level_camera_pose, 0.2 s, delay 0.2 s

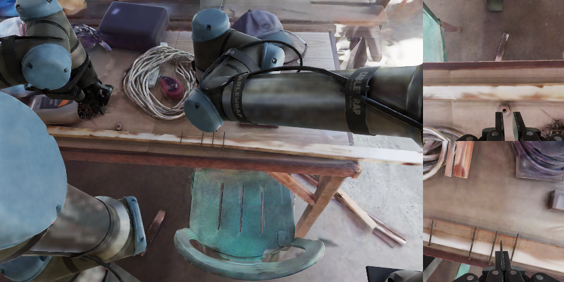R -26 660 516, 0 100 0, 99 0 13, 1. L -343 610 535, 0 100 0, -99 0 11, 13. Camera 759, -4 82 56, 100 5 0
R494665379500600500599500513001 L414652384500600500401500511013

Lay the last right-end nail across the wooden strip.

R477667378500600500599500489000 L404652385500600500401500511014
